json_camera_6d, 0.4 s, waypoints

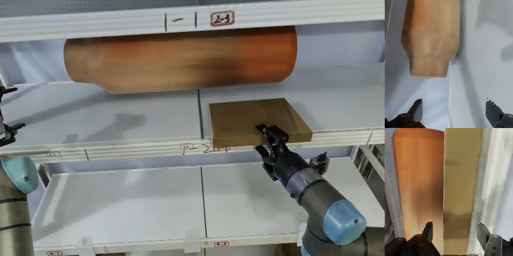R 180 26 826, -36 -52 77, 7 81 58, 66. L -444 -53 790, 22 -32 92, 9 95 31, 87. Camera 1032, -5 -79 -61
{"right": {"position": [0.180, 0.026, 0.826], "rotation": [0.929, -0.265, 0.257, 0.070, 0.809, 0.583], "gripper": 0.066}, "left": {"position": [-0.444, -0.053, 0.790], "rotation": [0.970, -0.011, -0.241, 0.088, 0.946, 0.312], "gripper": 0.087}}

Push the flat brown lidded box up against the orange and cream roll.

{"right": {"position": [0.182, 0.023, 0.794], "rotation": [0.982, -0.142, 0.129, 0.081, 0.918, 0.389], "gripper": 0.065}, "left": {"position": [-0.444, -0.053, 0.790], "rotation": [0.970, -0.011, -0.241, 0.088, 0.946, 0.312], "gripper": 0.087}}
